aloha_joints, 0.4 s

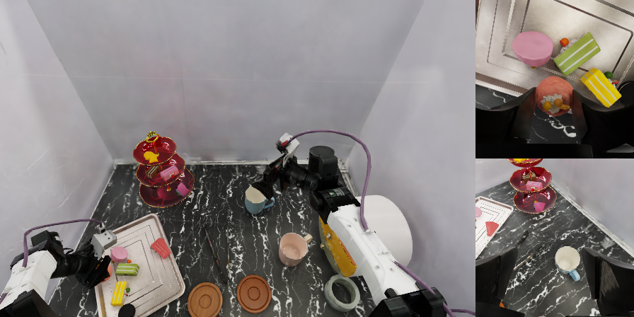R joints 12 88 81 -9 -40 -10, 424 -114 311, 60 77 -22, 79 -62 -1, 94. L joints 39 82 50 -52 33 76, 227 403 60, 41 -37 -83, -64 -77 2, 46. Camera -52 -33 857, 70 0 -71, 0 -100 0
[0.676, 1.426, 0.875, -0.912, 0.577, 1.327, 0.49, 0.210, 1.538, 1.414, -0.158, -0.694, -0.172, 0.99]

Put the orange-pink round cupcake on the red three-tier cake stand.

[0.683, 1.429, 0.911, -0.929, 0.580, 1.335, 0.00, 0.210, 1.538, 1.414, -0.158, -0.694, -0.172, 1.00]
